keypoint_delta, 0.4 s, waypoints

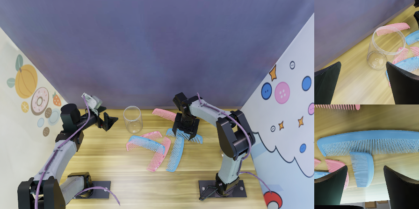R 144 910 398, 1 100 -1, 95 -1 -32, 69. L -215 774 452, 67 25 70, 74 -8 -67, 87. Camera 951, 1 84 55, 100 -1 0

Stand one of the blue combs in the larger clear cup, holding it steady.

R497503499504499498495500498 L520547500522470434570456474
